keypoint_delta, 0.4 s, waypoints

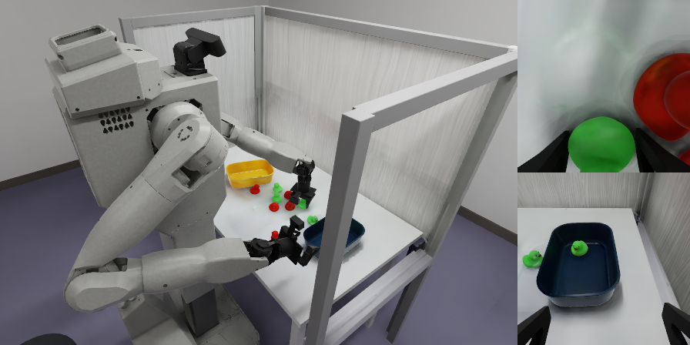R 161 780 729, 77 34 54, 58 -2 -81, 89. L 204 953 1127, 0 100 0, -85 0 52, 52. Camera 966, 0 56 83, 100 0 0

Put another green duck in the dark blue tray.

R500500500500500500500500500 L500500501534500478466501520
